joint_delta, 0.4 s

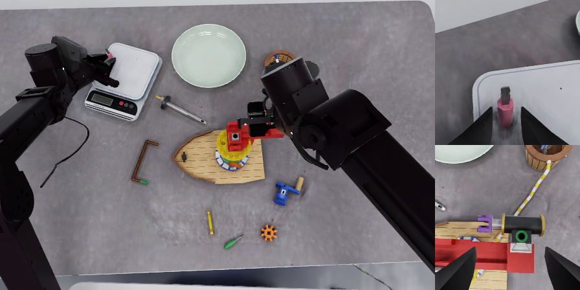R joints 32 103 98 -57 12 24, 394 -103 194, 47 7 -88, 9 -100 -3, 58. L joints 7 133 94 7 30 19, 615 294 56, 76 -42 -50, -48 -88 1, 23. Camera 148 13 748, 32 0 -95, 0 -100 0

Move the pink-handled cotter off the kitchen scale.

R500500500500500500499 L501500502500501500477
